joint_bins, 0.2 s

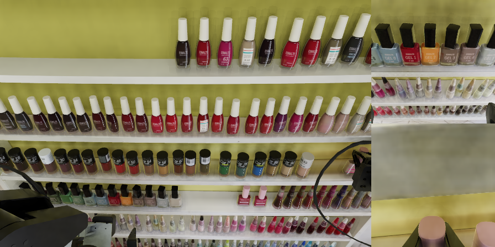R joints -26 113 49 52 -24 -5, 485 -413 69, 98 -3 -19, -3 -100 -1, 16. L joints -22 129 17 89 -20 -9, 357 170 -70, 93 0 -37, 0 -100 0, 97. Camera 66 -16 503, 77 3 -63, 2 -100 -1

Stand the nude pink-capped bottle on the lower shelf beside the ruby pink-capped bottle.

121 108 109 131 116 125 27 128 128 128 128 128 128 254
